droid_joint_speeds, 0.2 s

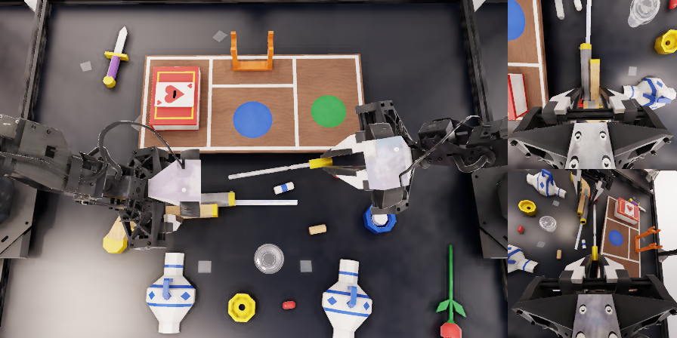R joints -6 -14 59 41 -4 -66, 46 -113 108, 11 73 -68, 93 16 32, 13. L joints -2 4 49 5 18 -9, -4 131 18, 1 -34 -94, -100 -4 0, 39. Camera -131 -2 693, 27 1 -96, 0 -100 -1

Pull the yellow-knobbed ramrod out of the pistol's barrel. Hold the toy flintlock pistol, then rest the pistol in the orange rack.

[-0.02, 0.31, -0.05, -2.50, -0.26, 2.61, 1.00, 0.00, 0.00, 0.00, 0.00, 0.00, 0.00, 0.58]
